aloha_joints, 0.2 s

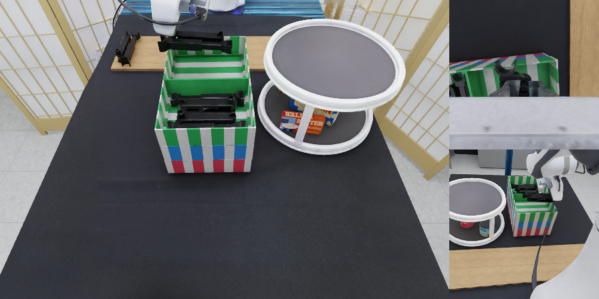R joints 0 9 -6 -126 -13 134 -40, 547 -76 229, 0 -17 -99, -100 4 0, 15. Camera 1133 71 566, -59 -3 -81, -5 100 0
[0.008, 0.161, -0.109, -2.192, -0.226, 2.345, -0.700, 0.19]

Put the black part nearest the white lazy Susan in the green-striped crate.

[0.021, 0.249, -0.079, -2.069, -0.218, 2.323, -0.776, 0.00]
